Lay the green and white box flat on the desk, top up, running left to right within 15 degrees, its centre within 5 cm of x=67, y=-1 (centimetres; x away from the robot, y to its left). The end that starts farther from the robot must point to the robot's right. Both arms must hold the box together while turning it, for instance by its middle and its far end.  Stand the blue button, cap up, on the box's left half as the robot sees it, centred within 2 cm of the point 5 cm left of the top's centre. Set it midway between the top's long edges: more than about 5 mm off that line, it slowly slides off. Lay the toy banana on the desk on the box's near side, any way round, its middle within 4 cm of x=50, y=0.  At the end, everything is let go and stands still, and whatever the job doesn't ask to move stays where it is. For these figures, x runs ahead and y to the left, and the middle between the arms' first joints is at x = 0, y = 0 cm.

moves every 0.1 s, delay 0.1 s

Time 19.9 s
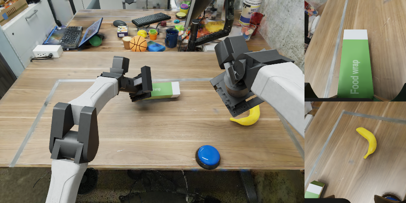C547 R554611354538575554543537418075 L493651405569556546510555417050

R501496497 L509496501501505494490
R501496499 L509496501501505494490
L509496501501505494490
L509496501501505494490
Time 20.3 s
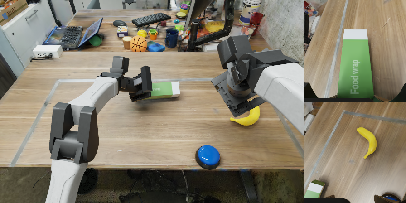C547 R554610354537575555544538418075 L493651405569556546510555417050

L509496501501505494490
L509496501501505494490
L509496501501505494490
L509497501501505494490
L507498501501504495490
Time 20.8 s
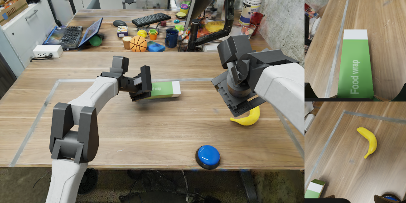C547 R554610354536575555544538419075 L494650405572554544510555417050

L505499500500503497490
L503498500
L503498500
L502499499
